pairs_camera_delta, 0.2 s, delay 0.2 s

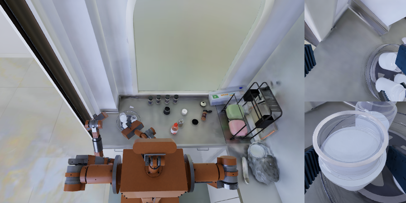R -219 198 1396, -57 -17 80, 73 -55 40, 68. L -400 142 1309, -3 2 100, 79 -61 3, 88. Camera 1332, 3 -57 -82

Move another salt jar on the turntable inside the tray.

R: position x=+19 y=-10 z=-51 rotation rx=+0.0 ry=-0.1 rz=+0.0 grip=+1 | L: position x=+0 y=+0 z=+0
